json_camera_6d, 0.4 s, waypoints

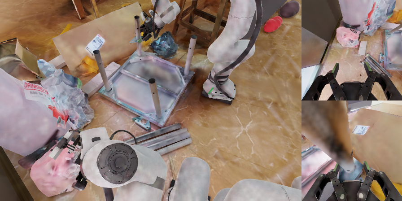R -97 -448 1275, -80 48 36, -23 -80 55, 81. L -210 210 593, -45 30 84, 40 -77 50, 85. Camera 1024, 0 -54 -84
{"right": {"position": [-0.097, -0.448, 1.275], "rotation": [-0.556, -0.357, -0.751, -0.235, -0.799, 0.554], "gripper": 0.081}, "left": {"position": [-0.210, 0.210, 0.593], "rotation": [-0.797, -0.558, -0.231, 0.397, -0.772, 0.496], "gripper": 0.085}}

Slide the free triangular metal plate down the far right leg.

{"right": {"position": [-0.101, -0.405, 1.347], "rotation": [-0.542, -0.344, -0.767, -0.242, -0.810, 0.534], "gripper": 0.040}, "left": {"position": [-0.210, 0.210, 0.593], "rotation": [-0.797, -0.558, -0.231, 0.397, -0.772, 0.496], "gripper": 0.085}}
